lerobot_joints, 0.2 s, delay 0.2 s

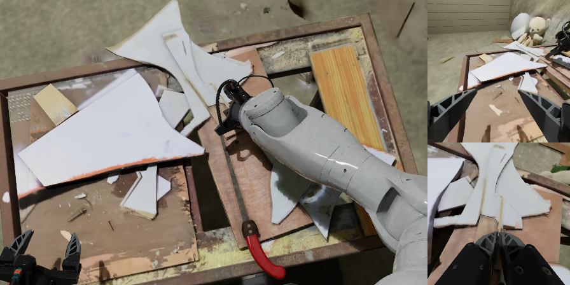R joints -61 -62 32 -73 56 40 -15, 474 -106 36, 42 21 -88, 43 -90 -1, 3. L joints 144 -80 -117 -121 -9 13 -33, 250 302 165, 78 -22 -59, -27 -96 1, 79. Camera 98 13 1205, 26 -5 -97, -19 -98 0
{"right_j1.pos": -61.2, "right_j2.pos": -61.6, "right_j3.pos": 32.2, "right_j4.pos": -73.3, "right_j5.pos": 56.0, "right_j6.pos": 40.4, "right_j7.pos": -15.0, "right_grip.pos": 4, "left_j1.pos": 144.4, "left_j2.pos": -79.7, "left_j3.pos": -116.9, "left_j4.pos": -121.0, "left_j5.pos": -9.4, "left_j6.pos": 12.5, "left_j7.pos": -32.9, "left_grip.pos": 100}

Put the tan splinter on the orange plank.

{"right_j1.pos": -63.7, "right_j2.pos": -52.7, "right_j3.pos": 38.3, "right_j4.pos": -85.1, "right_j5.pos": 61.7, "right_j6.pos": 46.0, "right_j7.pos": -19.1, "right_grip.pos": 0, "left_j1.pos": 145.3, "left_j2.pos": -67.2, "left_j3.pos": -112.5, "left_j4.pos": -125.1, "left_j5.pos": -1.2, "left_j6.pos": 15.6, "left_j7.pos": -39.9, "left_grip.pos": 73}
